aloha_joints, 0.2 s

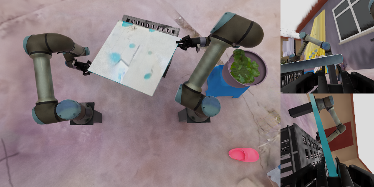R joints 60 -37 92 -58 -33 -69, 547 -312 392, -5 100 -2, 31 3 95, 26. L joints 98 -12 81 -35 -143 39, 375 380 298, -40 -85 34, -91 36 -18, 29. Camera -140 -5 1465, 25 0 -97, -2 -100 0
[1.706, -0.218, 1.405, -0.606, -2.490, 0.686, 0.33, 1.046, -0.648, 1.599, -1.007, -0.577, -1.205, 0.30]

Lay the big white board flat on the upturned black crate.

[1.702, -0.220, 1.400, -0.590, -2.490, 0.690, 0.33, 1.049, -0.647, 1.586, -0.996, -0.574, -1.204, 0.00]
